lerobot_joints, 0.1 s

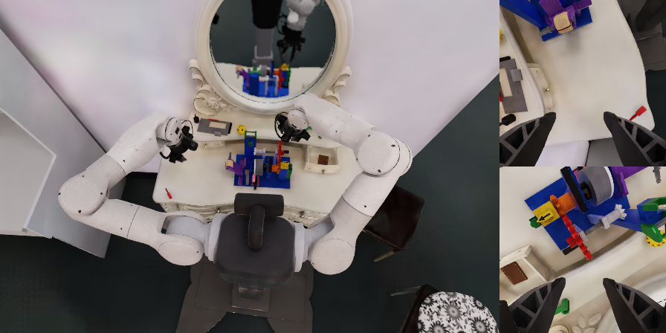R joints 51 -66 -55 -96 29 -14 48, 483 -116 247, 24 10 -96, 49 85 21, 46. L joints -69 -23 67 -113 -24 13 -67, 387 291 231, 19 -10 -98, -94 28 -21, 56. Camera -199 12 1242, 47 2 -88, 6 -100 1
{"right_j1.pos": 50.6, "right_j2.pos": -65.7, "right_j3.pos": -55.4, "right_j4.pos": -95.8, "right_j5.pos": 28.5, "right_j6.pos": -14.3, "right_j7.pos": 47.8, "right_grip.pos": 56, "left_j1.pos": -69.3, "left_j2.pos": -23.5, "left_j3.pos": 67.4, "left_j4.pos": -113.5, "left_j5.pos": -23.6, "left_j6.pos": 13.0, "left_j7.pos": -67.3, "left_grip.pos": 68}

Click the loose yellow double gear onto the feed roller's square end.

{"right_j1.pos": 62.9, "right_j2.pos": -51.8, "right_j3.pos": -67.9, "right_j4.pos": -103.5, "right_j5.pos": 30.8, "right_j6.pos": -5.4, "right_j7.pos": 51.5, "right_grip.pos": 57, "left_j1.pos": -69.3, "left_j2.pos": -23.5, "left_j3.pos": 67.4, "left_j4.pos": -113.5, "left_j5.pos": -23.6, "left_j6.pos": 13.0, "left_j7.pos": -67.3, "left_grip.pos": 68}
